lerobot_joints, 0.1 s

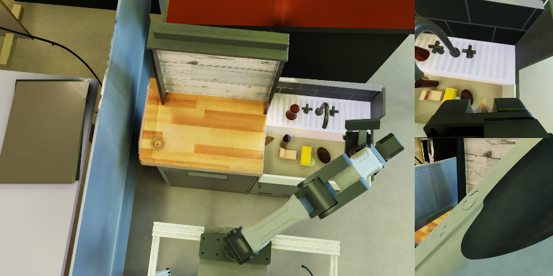R joints -52 133 84 -21 -29 -55, 329 -337 102, 57 6 -82, 14 -99 3, 9. Camera -35 76 1418, 27 3 -96, 10 -100 0
{"j1.pos": -51.9, "j2.pos": 133.2, "j3.pos": 84.5, "j4.pos": -20.6, "j5.pos": -29.1, "j6.pos": -55.2, "grip.pos": 12}

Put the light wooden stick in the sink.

{"j1.pos": -51.4, "j2.pos": 143.7, "j3.pos": 86.1, "j4.pos": -11.5, "j5.pos": -29.6, "j6.pos": -55.8, "grip.pos": 0}
